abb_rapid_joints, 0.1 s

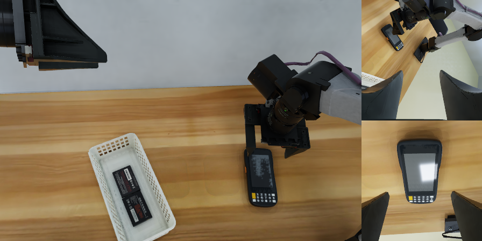R joints 32 92 69 -59 6 38, 238 -177 104, 17 -2 -99, -11 -99 0, 86. L joints -2 83 113 -77 66 -7, 234 162 433, 23 -92 -31, -54 -39 75, 51. Camera -64 74 723, 54 -7 -84, -7 -100 3
T_ROB_R: MoveAbsJ [32.1,91.7,68.9,-59.4,6.2,38.0], vmax, fine, tool0;
T_ROB_R: g_MoveTo 86.1;
T_ROB_L: MoveAbsJ [-2.5,83.3,112.7,-77.3,65.8,-6.7], vmax, fine, tool0;
T_ROB_L: g_MoveTo 51.2;

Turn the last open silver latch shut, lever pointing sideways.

T_ROB_R: MoveAbsJ [32.4,92.3,70.0,-59.8,7.3,38.5], vmax, fine, tool0;
T_ROB_R: g_MoveTo 87.0;
T_ROB_L: g_MoveTo 51.8;
